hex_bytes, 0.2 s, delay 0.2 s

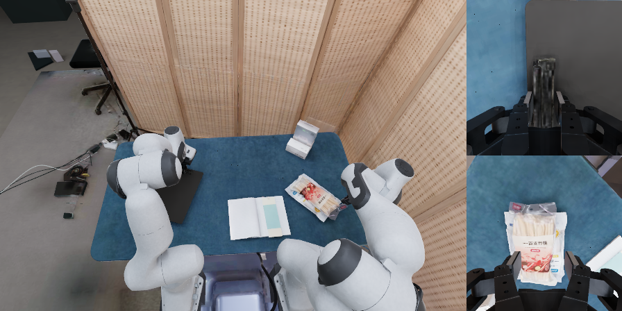R 503 988 465, -14 98 15, -73 0 -68, 50. L -280 1193 734, 1 100 -3, -29 -3 -96, 24. Camera 1227, 0 82 57, 100 0 0

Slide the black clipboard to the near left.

80080080080080080069984D87C8AB800800800F26
